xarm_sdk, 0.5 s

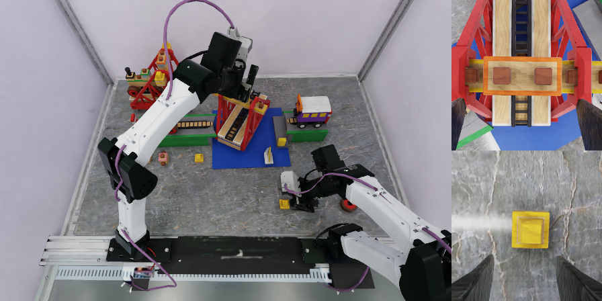R 143 -183 59, 0 64 -77, 100 -1 -1, 44. L 428 -2 277, 68 -36 -64, -46 -89 1, 79. Camera -110 4 850, 49 3 -87, 1 -100 -3
right.set_servo_cartesian([143.2, -182.6, 59.3, -179.6, -39.8, 89.4])
right.set_gripper_position(435)
left.set_servo_cartesian([428.0, -2.1, 276.8, 179.2, -50.4, -26.5])
left.set_gripper_position(776)

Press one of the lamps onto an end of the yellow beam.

right.set_servo_cartesian([147.7, -174.8, 41.9, -179.6, -40.1, 89.4])
right.set_gripper_position(441)
left.set_servo_cartesian([428.1, -2.1, 276.9, 179.2, -50.4, -26.5])
left.set_gripper_position(781)
